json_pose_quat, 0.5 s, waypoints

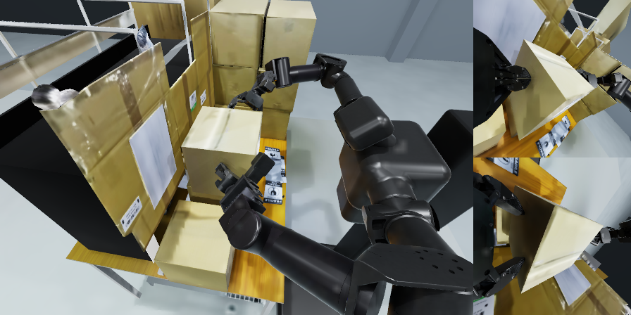R 479 -189 465, 40 72 -57, 83 -2 56, 103. L 488 76 490, 42 -81 -41, -72 -2 -70, 0. Camera 361 552 1041, 11 -69 -72, -99 -16 1
{"right": {"position": [0.479, -0.189, 0.465], "rotation": [0.072, -0.547, -0.697, -0.458], "gripper": 0.103}, "left": {"position": [0.488, 0.076, 0.490], "rotation": [0.059, 0.468, -0.699, 0.538], "gripper": 0.000}}

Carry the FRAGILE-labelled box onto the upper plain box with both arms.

{"right": {"position": [0.515, -0.222, 0.464], "rotation": [0.032, -0.563, -0.706, -0.429]}, "left": {"position": [0.519, 0.026, 0.485], "rotation": [0.049, 0.473, -0.706, 0.525]}}
